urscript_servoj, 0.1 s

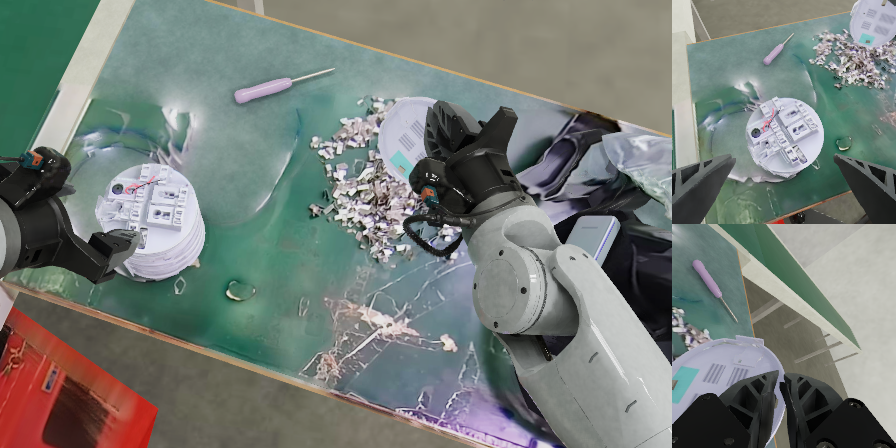R joints -56 -61 42 -82 -12 16 7, 629 -57 124, 85 42 -32, 48 -39 78, 8. L joints 28 -8 -17 -113 -83 44 1, 456 266 164, 52 -30 -80, -49 -87 1, 77. Camera 101 -13 1062, 38 5 -92, 13 -99 0
servoj([-0.9796, -1.0715, 0.7290, -1.4307, -0.2063, 0.2755, 0.1198]) # right
rq_move(230) # right
servoj([0.4842, -0.1354, -0.2971, -1.9669, -1.4408, 0.7650, 0.0238]) # left
rq_move(4) # left

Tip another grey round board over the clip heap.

servoj([-0.9454, -1.0362, 0.6198, -1.4227, -0.4070, 0.2068, 0.0329]) # right
rq_move(255) # right
rq_move(0) # left
